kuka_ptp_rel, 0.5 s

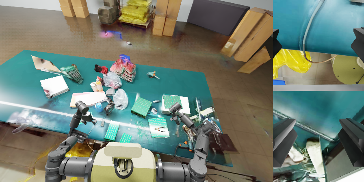R joints -25 57 22 -73 41 98 -71, 520 -507 47, 16 -43 -89, 96 26 5, 50. L joints -125 -80 112 -111 -35 140 -40, 389 416 123, -8 0 -100, 2 -100 0, 78. Camera -65 -49 1236, 64 1 -77, 5 -100 2

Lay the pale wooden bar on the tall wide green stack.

R: PTP_REL {A1 1.91, A2 -2.58, A3 -6.36, A4 2.22, A5 -3.23, A6 -4.51, A7 -5.35}
R: GRIP(51.9)
